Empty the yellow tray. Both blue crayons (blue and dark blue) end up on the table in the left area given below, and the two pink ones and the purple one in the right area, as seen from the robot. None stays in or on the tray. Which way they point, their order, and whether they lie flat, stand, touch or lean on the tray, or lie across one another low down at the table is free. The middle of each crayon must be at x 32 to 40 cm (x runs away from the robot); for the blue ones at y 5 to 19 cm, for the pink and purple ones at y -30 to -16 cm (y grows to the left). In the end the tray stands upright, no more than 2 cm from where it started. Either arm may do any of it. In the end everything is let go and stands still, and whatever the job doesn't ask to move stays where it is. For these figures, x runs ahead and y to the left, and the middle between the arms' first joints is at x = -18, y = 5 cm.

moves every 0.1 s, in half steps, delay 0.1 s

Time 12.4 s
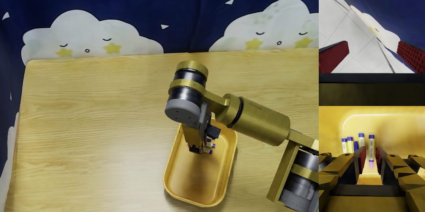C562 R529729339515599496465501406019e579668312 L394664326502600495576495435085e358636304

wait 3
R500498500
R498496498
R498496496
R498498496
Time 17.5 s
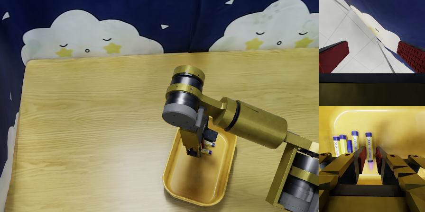C562 R528731338515599495466501406019e578669312 L394664326502600495576495435085e358636304

R496500506
R496500506
R496498506
R498498506
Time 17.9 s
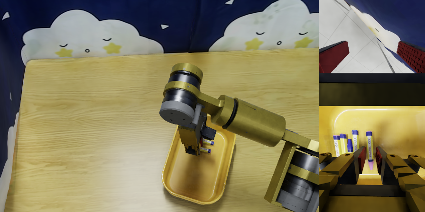C562 R527731339515599495466501406019e577668312 L394664326502600495576495435085e358636304

R498500506
hold
R498500502
R498500504
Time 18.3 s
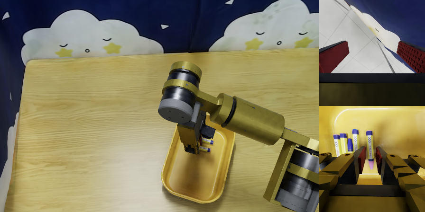C562 R527731340515599495466501406019e577667312 L394664326502600495576495435085e358636304

R498500504
R498500504
R498500504
R498500504
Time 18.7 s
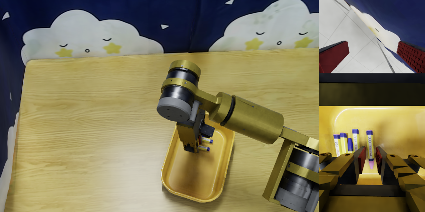C562 R526731341515599495466501406019e576666313 L394664326502600495576495435085e358636304

R498500504
R496500504
R498500504
hold
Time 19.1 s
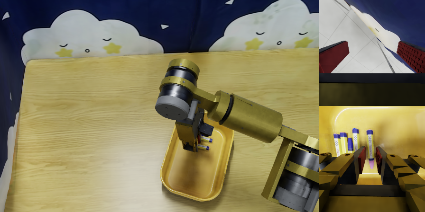C562 R525731342515599495466501406019e576666313 L394664326502600495576495435085e358636304

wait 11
R502498498
R506496498
R504498500500500500489
R502500500500500500489
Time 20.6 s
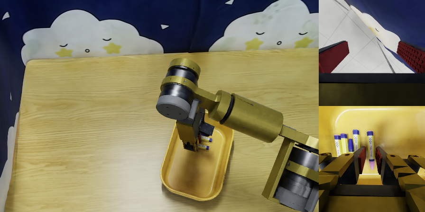C562 R526731342515599495466501406015e576666313 L394664326502600495576495435085e358636304

R500500500500500500493
hold
hold
hold
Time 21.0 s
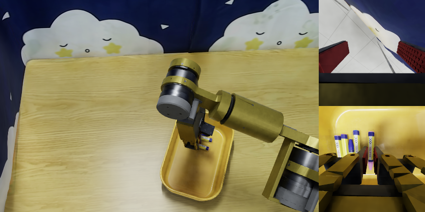C562 R526731342515599495466501406010e577666313 L394664326502600495576495435085e358636304

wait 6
R500498500500500500510
R500498500500500500510
R500498500500500500508
R500496500
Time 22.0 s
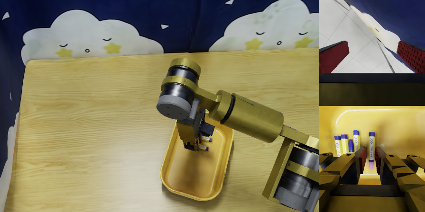C562 R526731342515599495466501406018e577666313 L394664326502600495576495435085e358636304

R500496500500500500490
R500498500500500500490
R500500500500500500493
hold
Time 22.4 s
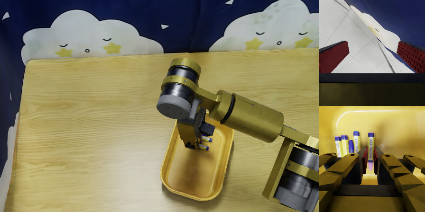C562 R527731342515599495466501406010e576665313 L394664326502600495576495435085e358636304

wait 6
R502472500
R504444502
R513430519
R526428531
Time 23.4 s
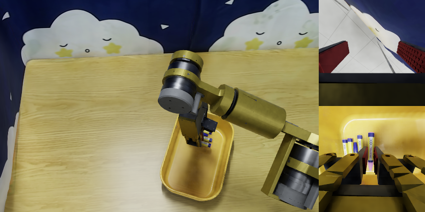C562 R528724343516599495465501406010e577663315 L394664326502600495576495435085e358636304

R540436544
R549448553e542450540
R553452555e546446540
R557450557
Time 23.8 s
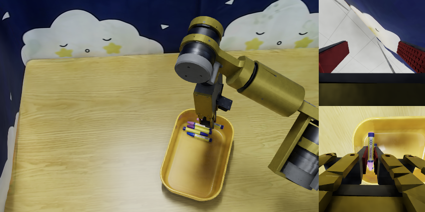C562 R536711351515599495466500406010e581654321 L394664326502600495576495435085e358636304

R530472532
R508492508
hold
hold
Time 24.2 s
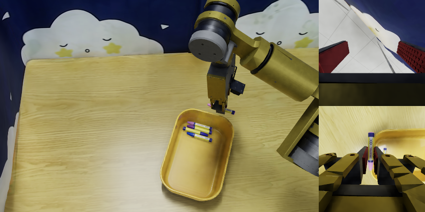C562 R542705357515599496465501406010e586650324 L394664326502600495576495435085e358636304

R505516512e504502500
R526552541498502502500e516510501
R557590569e530520500
R582610580e538524498
R591604571500500496500e534522498
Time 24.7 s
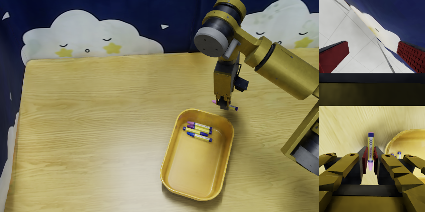C562 R549719368514599495466500406010e590652324 L394664326502600495576495435085e358636304

R570570546e522514499
R529528515e508504500
R506504502
hold
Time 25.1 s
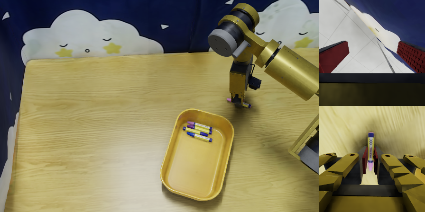C562 R560731376516599495465501406010e594655324 L394664326502600495576495435085e358636304

hold
hold
R500500500500500500523
R500500500500500500523
R500500500500500500517
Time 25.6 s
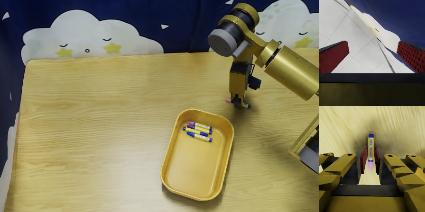C562 R560731376516599495465501406028e594655324 L394664326502600495576495435085e358636304

hold
hold
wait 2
R494472496
R490446492
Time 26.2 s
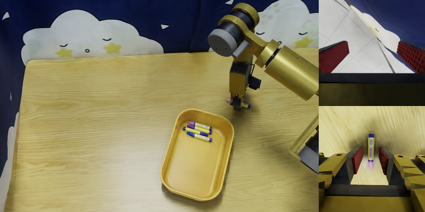C562 R560730376516599495465501406031e594655324 L394664326502600495576495435085e358636304

R467436478504498502500
R448438463508498504500
R438442457508498504500e494498500
R436448451508498504500e490496499
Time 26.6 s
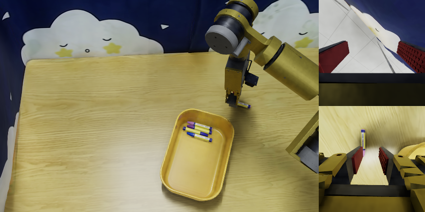C562 R551716368514599498465503406031e592654324 L394664326502600495576495435085e358636304

R438448451510496504500
R435450449508496506500
R433450449508496506500
R434448451508496506500
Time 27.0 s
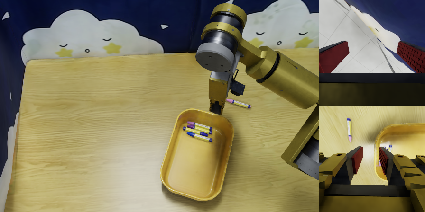C562 R537705358510599505467508406031e587653323 L394664326502600495576495435085e358636304

R461470472e482484501
R488492491e502488506
hold
hold
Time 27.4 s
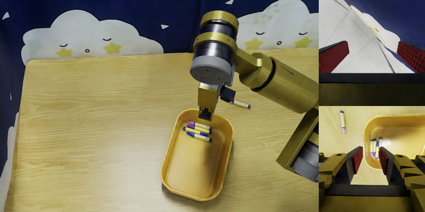C562 R532701354508599507468509406031e584653322 L394664326502600495576495435085e358636304

hold
R496514500e496512494
R488548497504500500500e493542480
R479586489506500502500e490576459
R473606479506500504500e487596441
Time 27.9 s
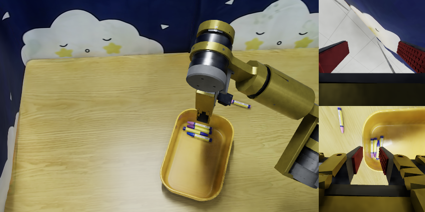C562 R531708354508599509467511406031e583658320 L394664326502600495576495435085e358636304

R471604471506500506500e487596433
R476586467504500504500e489578437
R485554475502498502500e492548456
R495522488e499520482
